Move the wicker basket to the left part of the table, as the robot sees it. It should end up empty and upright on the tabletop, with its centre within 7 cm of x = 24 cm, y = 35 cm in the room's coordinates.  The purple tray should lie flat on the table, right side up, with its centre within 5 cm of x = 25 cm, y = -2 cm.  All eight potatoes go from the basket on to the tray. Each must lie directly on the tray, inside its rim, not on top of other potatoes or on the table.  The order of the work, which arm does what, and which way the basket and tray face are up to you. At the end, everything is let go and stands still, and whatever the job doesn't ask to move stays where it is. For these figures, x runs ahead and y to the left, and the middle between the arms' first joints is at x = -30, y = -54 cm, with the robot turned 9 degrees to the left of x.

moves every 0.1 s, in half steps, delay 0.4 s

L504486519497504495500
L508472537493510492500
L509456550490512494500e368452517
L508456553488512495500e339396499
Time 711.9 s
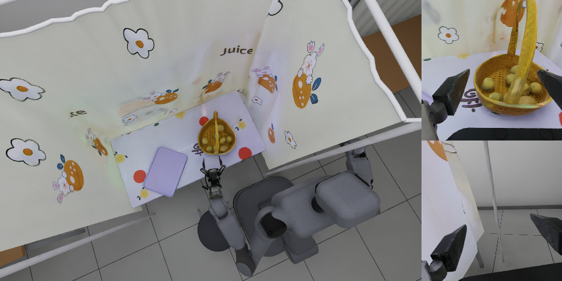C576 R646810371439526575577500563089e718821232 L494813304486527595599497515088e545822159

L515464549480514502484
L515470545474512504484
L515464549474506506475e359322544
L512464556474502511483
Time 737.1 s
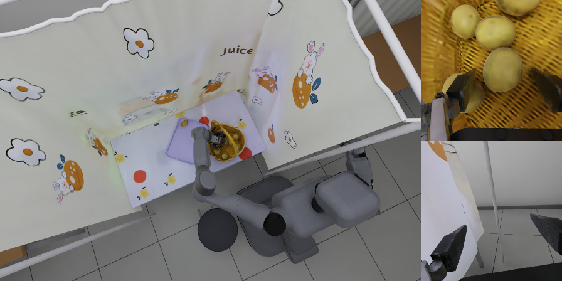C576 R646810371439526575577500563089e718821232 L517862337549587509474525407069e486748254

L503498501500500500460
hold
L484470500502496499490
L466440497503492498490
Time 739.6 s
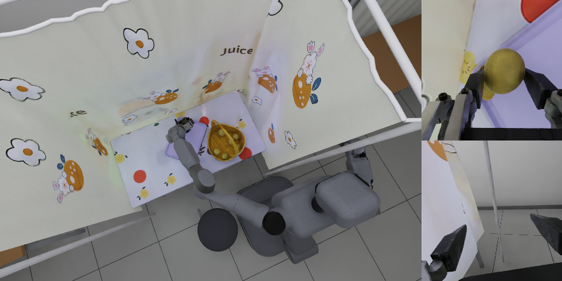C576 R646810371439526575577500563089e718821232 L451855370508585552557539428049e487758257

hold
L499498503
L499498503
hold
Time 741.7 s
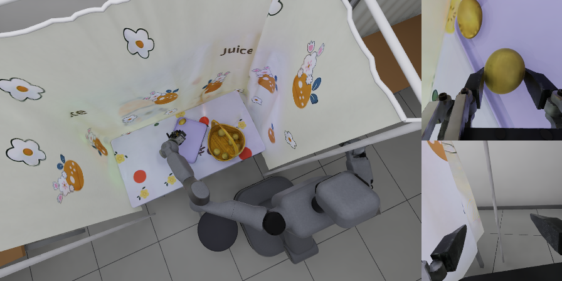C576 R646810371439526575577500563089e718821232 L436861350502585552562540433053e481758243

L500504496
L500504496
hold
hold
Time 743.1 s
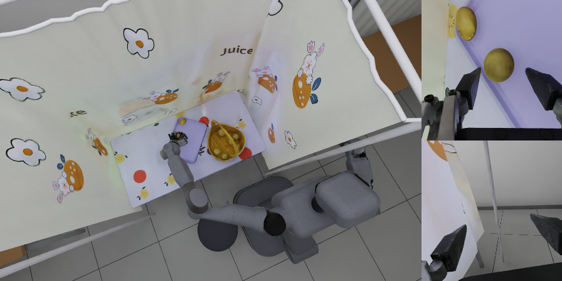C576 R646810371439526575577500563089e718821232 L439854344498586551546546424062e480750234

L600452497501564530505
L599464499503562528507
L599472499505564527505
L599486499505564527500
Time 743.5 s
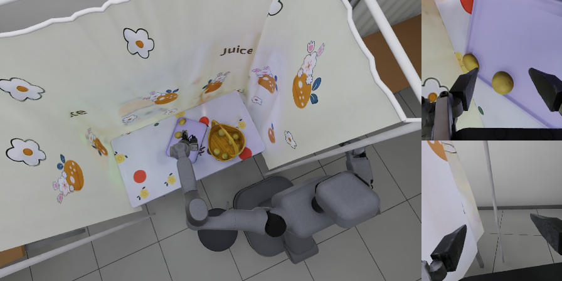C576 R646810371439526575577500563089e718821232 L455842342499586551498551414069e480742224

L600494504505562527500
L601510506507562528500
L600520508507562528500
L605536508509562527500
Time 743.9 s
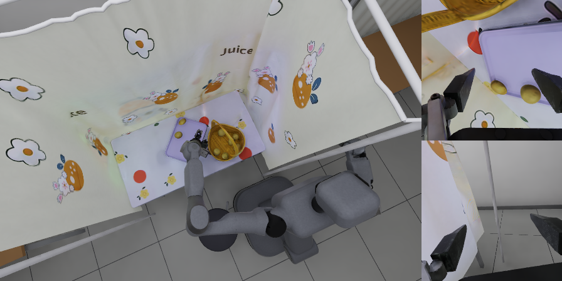C576 R646810371439526575577500563089e718821232 L473835341503585552449546427076e481738218

L603546513510562529500
L592558511510554524500e504492551
L582560512509548520500e506494557
L555556507505534516500
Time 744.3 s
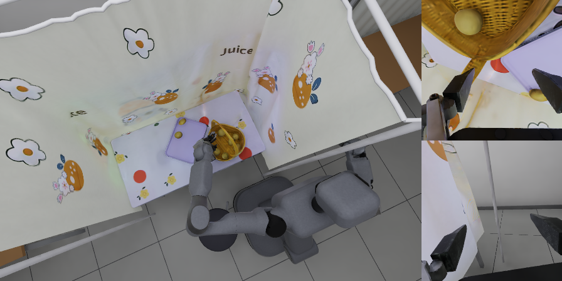C576 R646810371439526575577500563089e718821232 L491837343507584554414533461077e481738219

L542546508504522511500
L524524505503512505500
L512510497
hold
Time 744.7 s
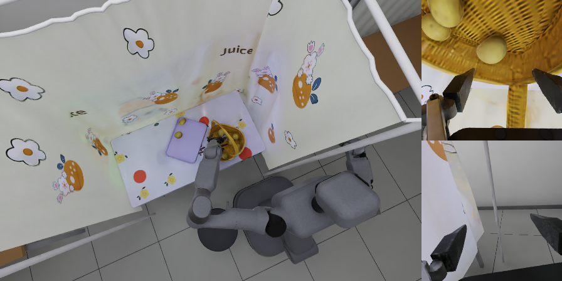C576 R646810371439526575577500563089e718821232 L507848347513581557401517498077e481737228

hold
hold
L507526519
L509550539499500503500
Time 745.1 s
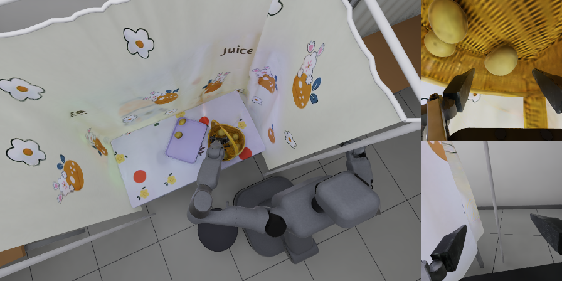C576 R646810371439526575577500563089e718821232 L511852347514581557401513505077e482739233

L508558542
L503550537
L498526520500500500460
L496506505500500500460
L497496502500498500460
L498498501500498500460
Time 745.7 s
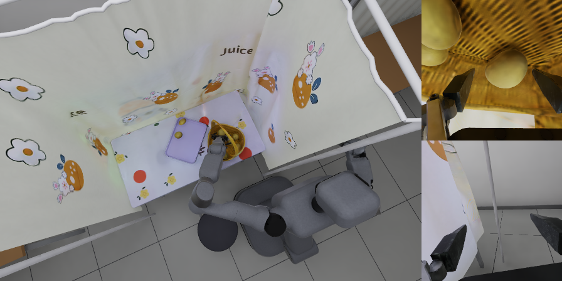C576 R646810371439526575577500563089e718821232 L513861354513581557401512506077e483741242

L498498501500500500460
L498498501500500500460
L498498501
L499498503
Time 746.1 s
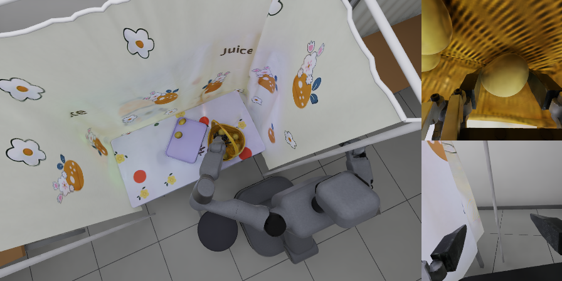C576 R646810371439526575577500563089e718821232 L513863355513581557401512506056e484743245

hold
L492468482
L485440462
L462416462496498498490
L444408468491496496490
L412414496493496500490
L394428514493498504490
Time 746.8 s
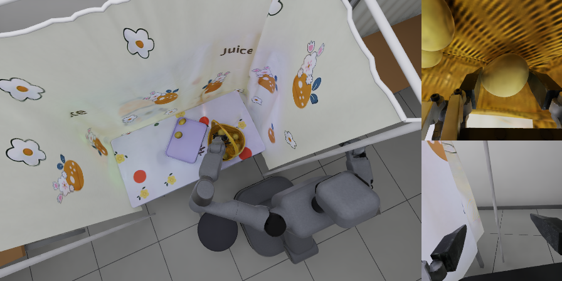C576 R646810371439526575577500563089e718821232 L511859353513582556401512505056e483741242

L389470524495500508490e516468528
L399498534501504509490e517478548
L405548540504504507490
L408578549508500502490
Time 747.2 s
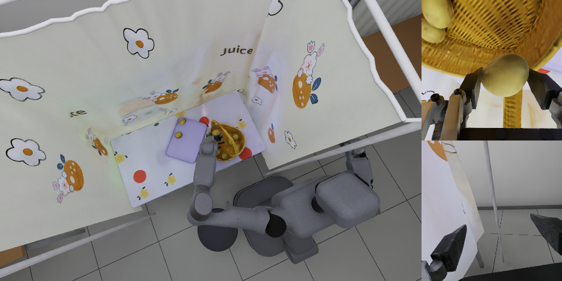C576 R646810371439526575577500563089e718821232 L499843348514585551401514504056e483734231

L428594543506498499490
L440586540508496498490
L464568526505498497490
L480558509503498498490
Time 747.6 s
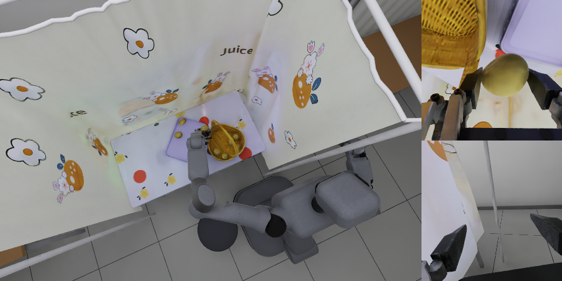C576 R646810371439526575577500563089e718821232 L481845356513584552401510507056e485733239

L494530506502498499514
L501514502500500500514
L500500504500500500512
L500502500500500500505
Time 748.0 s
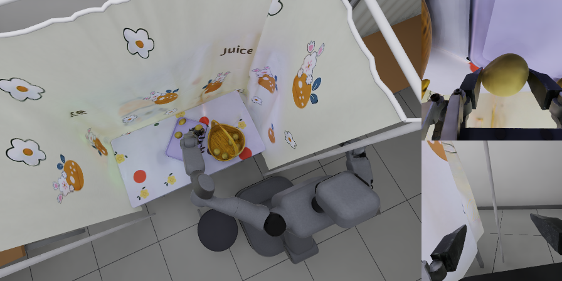C576 R646810371439526575577500563089e718821232 L471860362513582556401512506056e485745250

hold
L502504499
hold
hold
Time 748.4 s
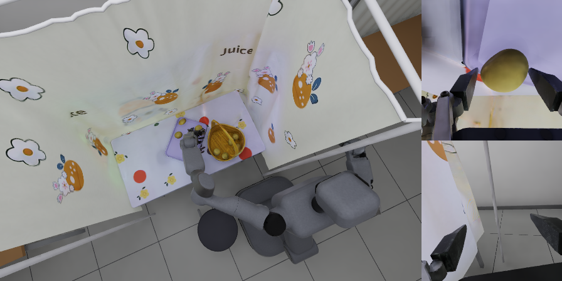C576 R646810371439526575577500563089e718821232 L471863363513581557401512506068e485747251

hold
hold
L498474480499504503500
L494446462496508505500
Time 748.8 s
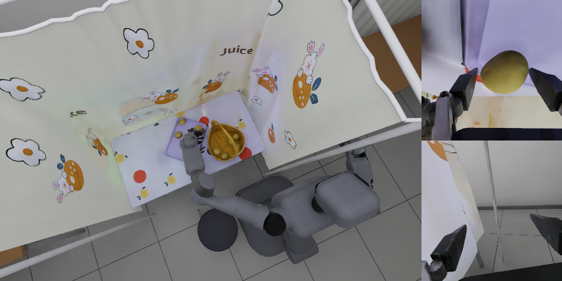C576 R646810371439526575577500563089e718821232 L471863363513581557401512506069e485746250

L512424442489526513500
L536420430482542520500
L564422416478552525500
L580430407477560528500
L602462398478564525500
L606488396477562523500
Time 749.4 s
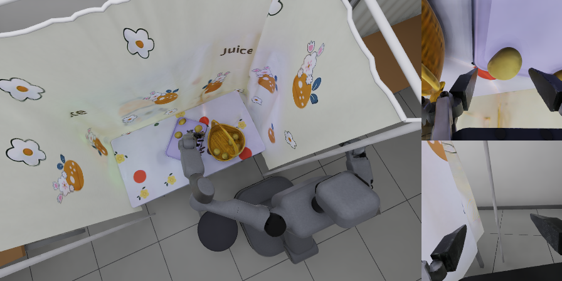C576 R646810371439526575577500563089e718821232 L472853353514586550402506519069e485737244

L597522401477554516500e536444509
L581536417481546511500e531460521
L553540432482534508500
L539532452485526506500
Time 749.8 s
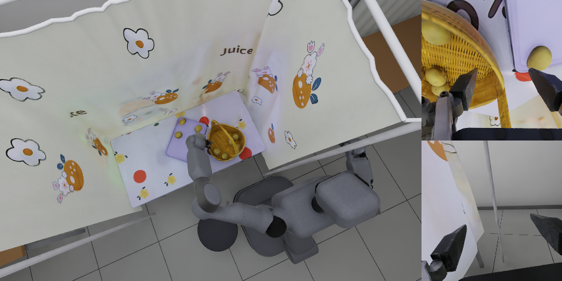C576 R646810371439526575577500563089e718821232 L487842335513595529419493558069e491720239

L516516476493514504500
L507508489
L501502497
hold
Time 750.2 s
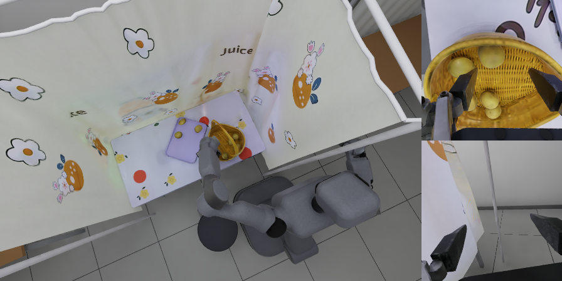C576 R646810371439526575577500563089e718821232 L500848320511599513440496580069e496713242

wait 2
L503532498497500499500
L507564500497498502500
L505572501
L506560503
L500530504500500500460
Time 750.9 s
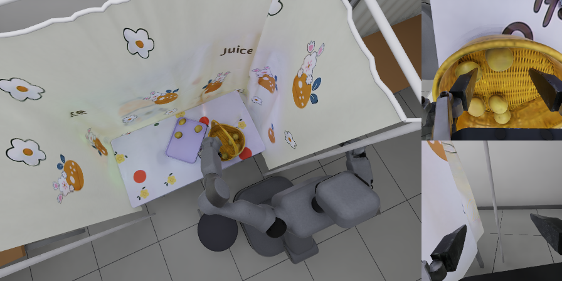C576 R646810371439526575577500563089e718821232 L502850318510599510443497582069e497713245

L499506503500500500460
L497496506500500500460
L498496504500500500460
L498498504500500500460
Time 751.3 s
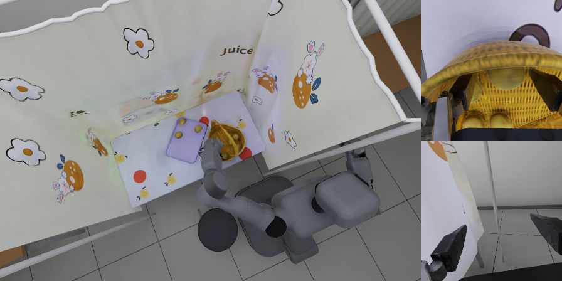C576 R646810371439526575577500563089e718821232 L503863318509599508443498582065e496719251

L499498503500500500460
L498498504
hold
hold
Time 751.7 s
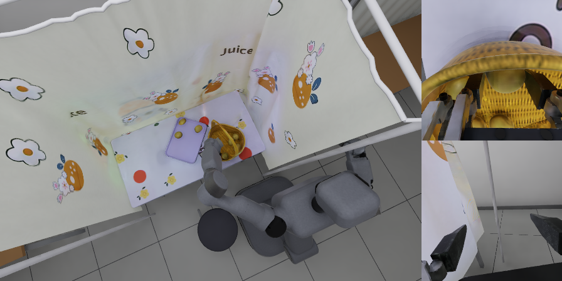C576 R646810371439526575577500563089e718821232 L503863318510599508443499582048e496720252

hold
hold
L499468503501500497490
L496438505501502495490
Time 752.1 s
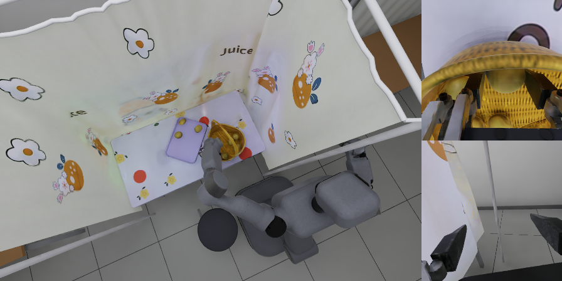C576 R646810371439526575577500563089e718821232 L503863319509599508443499582048e496719251

L481408535505504492490
L470398555504506491490
L439410573503508498490
L417432577503510505490
L393474570504510514490
L376502566504512519490
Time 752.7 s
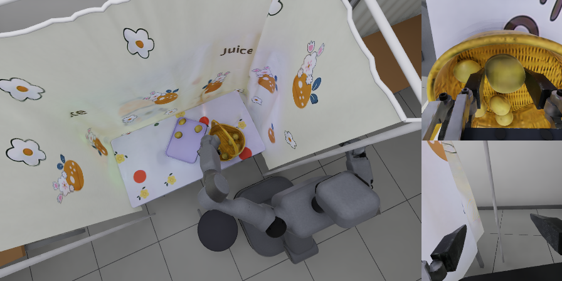C576 R646810371439526575577500563089e718821232 L503850321516598507446502584048e497715249

L377532559504512519490
L378550558506510518490e506568569
L391566555506508515490e502582566
L394574556508508514490
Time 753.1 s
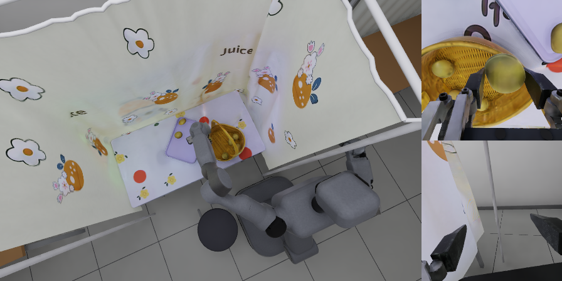C576 R646810371439526575577500563089e718821232 L486839336512599508453498588048e499717256

L416568550511508510490
L436558545511508507490
L462546530508506505490
L479540515
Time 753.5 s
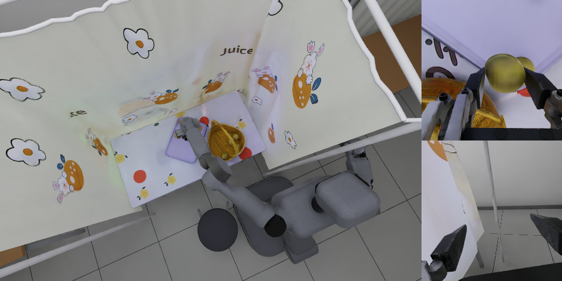C576 R646810371439526575577500563089e718821232 L467848346503599511461491592048e500728267

L490522506503500501514
L495508503503500501514
L497500502502500499513
L497500499500500500505
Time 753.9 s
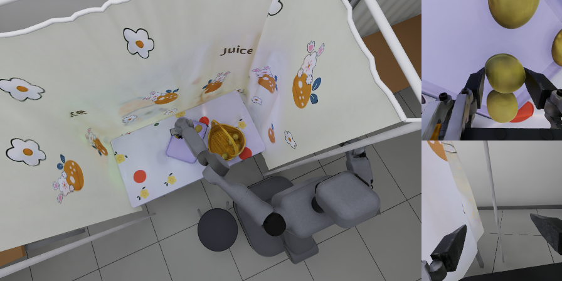C576 R646810371439526575577500563089e718821232 L454861354499599517467484593048e499745274

hold
hold
hold
hold
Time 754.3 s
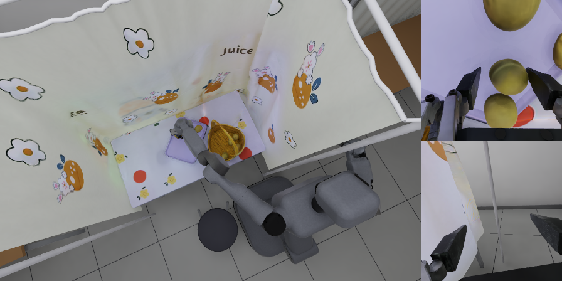C576 R646810371439526575577500563089e718821232 L454863355499598518468483593061e499748274

L500478496
L501454490499502498500
L525446487499510494500
L546452484498516489500
L583452475498524480507
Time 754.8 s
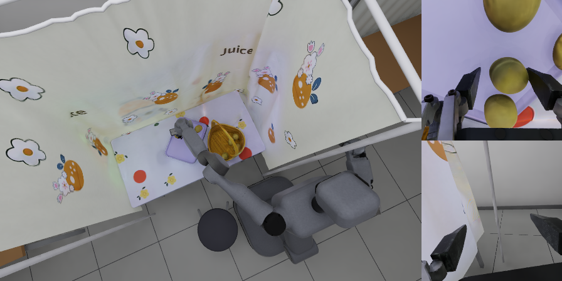C576 R646810371439526575577500563089e718821232 L454863355499598518468483593061e499747274

L605444469497528476507
L621450466501532474510
L629460463502536471506
L622480458500534472508
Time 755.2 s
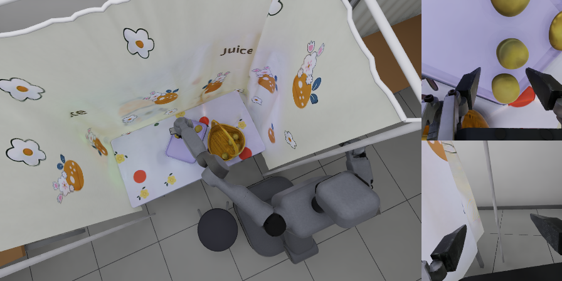C576 R646810371439526575577500563089e718821232 L460853352506598517474485595062e498739270

L610490463501530474505
L608504462502530476500
L608512462505530476500e472522468
L617522459506532478500e468532465
